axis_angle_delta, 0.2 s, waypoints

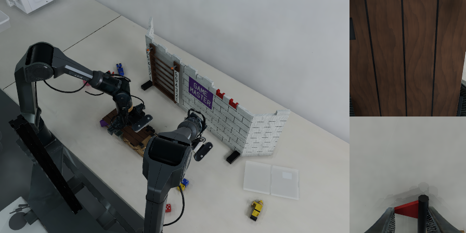R 331 -79 29, 3 34 -94, -100 -4 -5, 34. L 255 104 26, 0 0 -100, -100 -4 0, 87. Camera -108 -512 1010, 43 43 -79, 70 -71 -1

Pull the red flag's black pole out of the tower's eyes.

right position: 2.7 -0.4 -0.5; rotation: 0.12 0.99 -0.02 2.3; gripper: 0.0
left position: 0.0 0.0 0.0; gripper: 4.6
